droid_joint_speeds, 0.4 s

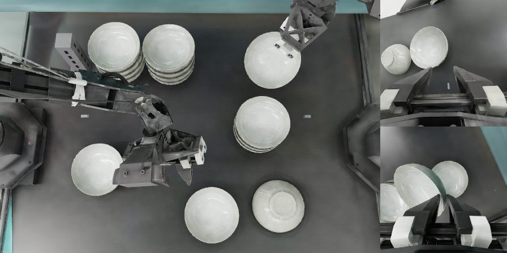R joints -39 -8 27 6 60 -8, 200 -192 170, 7 21 -97, 83 -55 -6, 10. L joints 4 13 20 -49 51 128, -90 30 114, -57 -29 -77, -4 94 -33, 38. Camera -162 -4 799, 26 1 -96, 1 -100 -1

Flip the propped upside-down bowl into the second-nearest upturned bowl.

[-0.69, 0.27, 0.08, 0.59, 0.08, -0.14, 1.00, -0.25, 0.08, -0.03, 0.22, -0.24, 0.02, 0.40]
